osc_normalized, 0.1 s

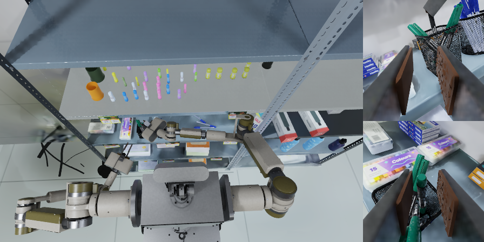R 524 219 143, 60 60 -53, 76 -63 14, 23. L 399 314 93, 92 -40 -1, -38 -87 -30, 21. Camera -111 4 1361, 47 -2 -88, -4 -100 0

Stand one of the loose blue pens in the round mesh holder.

[-0.024, -0.008, 0.013, 0.003, -0.003, 0.007, 0.50, 0.000, 0.000, 0.000, 0.000, 0.000, 0.000, 0.48]
